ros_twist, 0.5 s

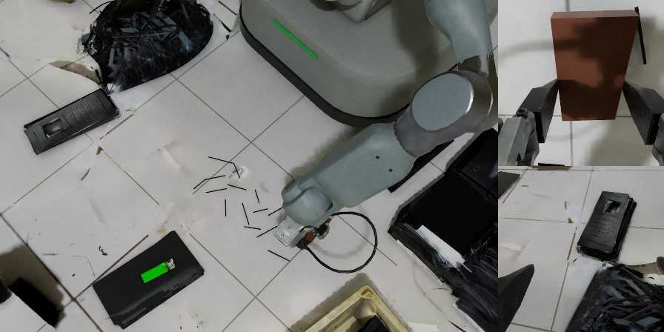R 299 -330 233, 78 23 -58, 27 -96 -2, 101. L 302 345 39, -27 -4 -96, 8 -100 1, 54. Camera 787 575 1288, -34 -32 -88, -73 68 4

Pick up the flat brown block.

right_twist: {linear: {x: 0.000, y: 0.000, z: 0.000}, angular: {x: 0.00, y: 0.00, z: 0.00}}
right_gripper: {position: 0.101}
left_twist: {linear: {x: 0.000, y: 0.075, z: -0.003}, angular: {x: 0.00, y: 0.00, z: 0.01}}
left_gripper: {position: 0.047}
